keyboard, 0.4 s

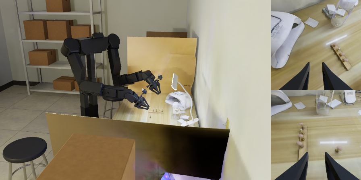R 88 741 1661, 82 56 -14, -18 2 -98, 31. L 179 675 1792, 54 75 -39, -58 0 -82, 23. Camera 797, 0 34 94, 100 0 0

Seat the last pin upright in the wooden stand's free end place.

R> a4 f18 s37 e2
